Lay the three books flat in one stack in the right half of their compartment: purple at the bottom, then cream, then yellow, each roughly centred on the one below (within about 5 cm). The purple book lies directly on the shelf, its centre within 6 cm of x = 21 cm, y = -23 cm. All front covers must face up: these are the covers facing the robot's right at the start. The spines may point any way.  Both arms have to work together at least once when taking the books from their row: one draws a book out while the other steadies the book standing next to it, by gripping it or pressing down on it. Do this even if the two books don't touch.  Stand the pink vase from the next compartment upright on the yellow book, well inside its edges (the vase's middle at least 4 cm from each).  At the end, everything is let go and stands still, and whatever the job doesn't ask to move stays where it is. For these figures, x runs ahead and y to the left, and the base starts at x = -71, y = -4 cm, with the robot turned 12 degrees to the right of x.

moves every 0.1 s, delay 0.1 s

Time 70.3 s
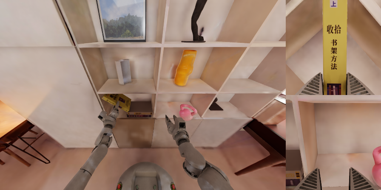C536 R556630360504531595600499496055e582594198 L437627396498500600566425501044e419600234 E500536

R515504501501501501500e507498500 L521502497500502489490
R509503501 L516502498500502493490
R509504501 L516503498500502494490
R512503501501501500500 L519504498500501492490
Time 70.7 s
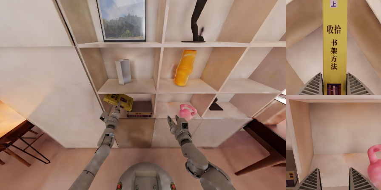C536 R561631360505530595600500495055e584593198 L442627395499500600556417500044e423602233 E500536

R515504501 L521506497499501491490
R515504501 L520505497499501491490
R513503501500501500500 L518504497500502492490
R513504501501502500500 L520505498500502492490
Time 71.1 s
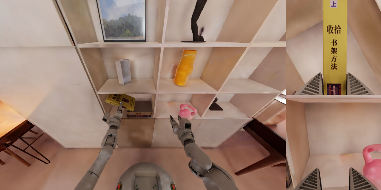C536 R567632361506529595600499494055e585592198 L447629395499500600546411500044e426603232 E500536

R514504502 L520507498500501492490
R515504502 L521507498500501492490
R515503501501501500500 L519506498500501492490
R515504501 L518504499500501491490
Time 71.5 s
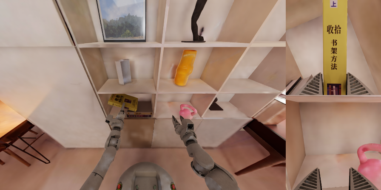C536 R572634362508528596600499492055e585592198 L453631394500500600537407500044e430604232 E500536

R511503501 L515503499500501494490
R511503501501501500500 L516504500500501495490
R513503501 L518505499500501493490
R516503501501502500500 L520505499500501492490
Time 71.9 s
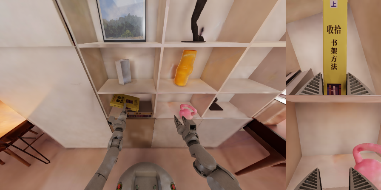C536 R576635362509527596600499491055e586592198 L457633393500500600529404500044e433605232 E500536

R515503501 L520504500501501492490
R515504501 L520505500501501492490
R512503501500501500500 L518504500500501493490
R512503501501502500500 L518503500500501493490
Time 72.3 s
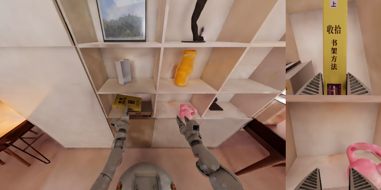C536 R581636363510526596599499490055e587592198 L462635392500500600520402500044e437606232 E500536

R515503502 L519503500500501493490
R517502503 L521505500500501493490
R516501503501501500500 L521504500501501492490
R515502503502501500500 L521504500501502492490
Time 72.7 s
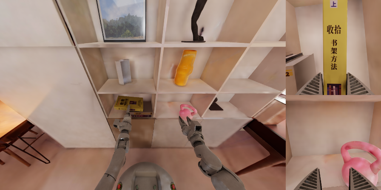C536 R587638363512525596599499488055e587592198 L467638392499500600510401500044e441607232 E500536

R514502503 L520504501500502493490
R515501503501502501500 L520504501500501495490
R516500503 L521503501501501497490
R516501504502502500500 L520504501
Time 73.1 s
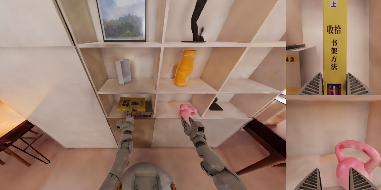C536 R593639363513524596599500486055e587592199 L473640392500500600503400500044e445607234 E500536

R516501504 L519504501
R515501504 L519503501501501498490
R516500504501501500500 L519503501
R516501503502502500500 L520503501
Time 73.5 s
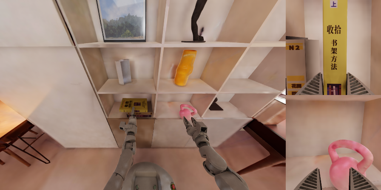C536 R599641364515523596599499485055e588593200 L478643391500500600501400500044e448607236 E500536

R514500503 L518502501
R514500504 L517502501
R515500504 L517504501
R516500504502501500500 L519504501
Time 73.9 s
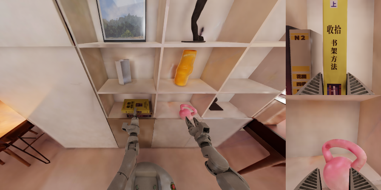C536 R603642365516522596599500484055e588593201 L482646391500500600501400500044e451608237 E500536

R516500503 L519504502
R516500503501502500500 L519504502
R515500504 L519504502e503500514
R516501504502502500500 L514505501e500500514
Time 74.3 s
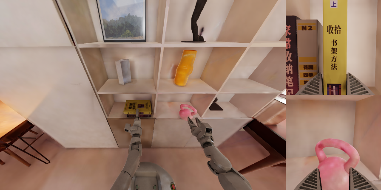C536 R609643365517521596598499483055e588594203 L487649391500500600500400500044e454608240 E500536

R516500504 L505507502
R516500504502502500500 L503505502
R517500504 L505502502
R517500504 L504500502500500499524
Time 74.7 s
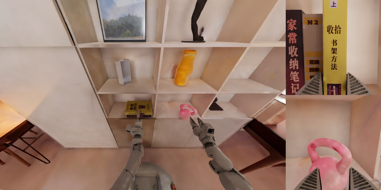C536 R615645366519519596598499480055e588595205 L489652391501500600501400500044e454607244 E500536

R517500504502502501500 L504500501500500499524
R512499503 L503499495498500499523e494500496
R508498502e504500503 L502498489497501499506e491501488
R506497502 L501499484497501500500
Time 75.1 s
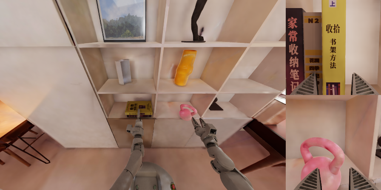C536 R620646366521518596598500479055e588596206 L490652391500501600500400501065e454607245 E500536

R505499502 L503501483496501500500
R505500502 L506500483496501500500
R505499503 L504500483496501500500
R505498503 L504500482496501500500
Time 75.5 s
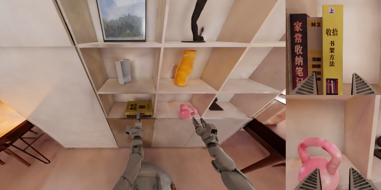C536 R621646367521518596598500479055e589596207 L489652386500506600500400506066e451608237 E500536

R505497502 L504500484497501500500
R504497502 L505500490498501500460
R503497502 L505500496499501500460
R502497502 L506500498500501500460
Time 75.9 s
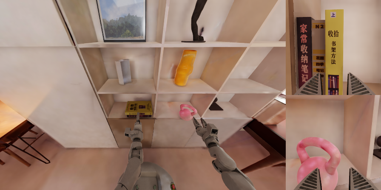C536 R622646367521518596598500479055e590596207 L489652381500510599499401510036e450607231 E500536

R502497502 L506500499500501500478
R502497502 L506500499500501500488
R502498501 L506500499
R502498501 L506500499
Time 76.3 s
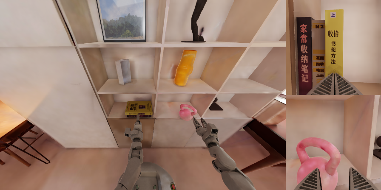C536 R622646367521518596598501479055e590596208 L489652380500511599500401511000e450607231 E500536

R502498501 L506500499
R501498501 L503499505
L502498512499500500500
L502498516498500500500
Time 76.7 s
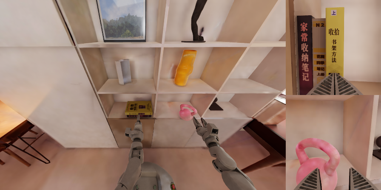C536 R623646367521518596598501479055e590596208 L490652381501511599500401511000e450607232 E500536

L501497517
L500497514499500500500
L499497515498500500500
L499497517
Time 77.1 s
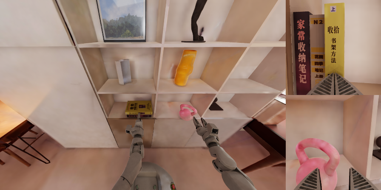C536 R623646367521518596598501478055e590596208 L491652386501514599500401514000e451608236 E500536

L499495518499500500500
L500497518498500500500
L499497515
L499492505
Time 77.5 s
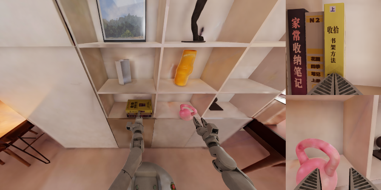C536 R623645367521518596598501479055e590596208 L491652392501517599500401517000e451608240 E500536

L498490496
L498489492
L499492491
L499493491
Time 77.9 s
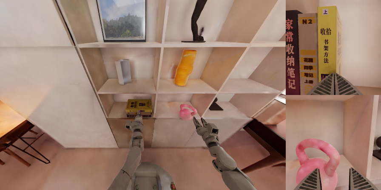C536 R623645367521518596598501479055e590596208 L490648391501516599500401516000e450608239 E500536

L499494492
L500494493
L500495494
L499495494
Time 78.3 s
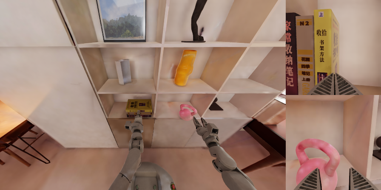C536 R623645367521518596598501479055e590596208 L490645389501516599500401516000e449607235 E500536

L499496494
L500498496
L500498497499500500540
L499497497499500500540
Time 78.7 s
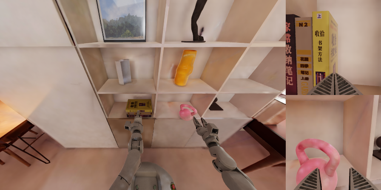C536 R623645367521518596598501479055e590596208 L489644387501517599500401517006e449607234 E500536

L498496496500500500540
L498497496500500500526
L499498497500500500517
L499498497500500500507
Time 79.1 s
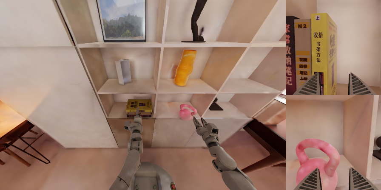C536 R623645367521518596598501479055e590596208 L489642386500517599500401517053e448607232 E500536

L499498497
L499498497
L500499498
L500499498
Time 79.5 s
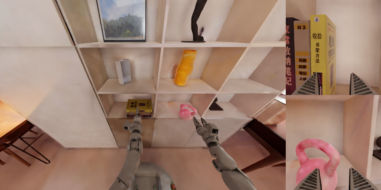C536 R623645367521518596598501479055e590596208 L488641386500517599500401517059e448607231 E500536

L500498498
L499498497
L499498497
L499499498
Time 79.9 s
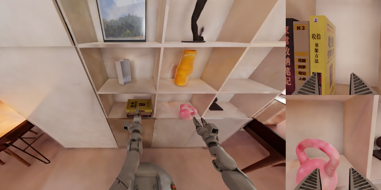C536 R623645367521518596598501479055e590596208 L488641385500517599500401517059e448607231 E500536

L500499498
L500498498
L500498498
L500499498
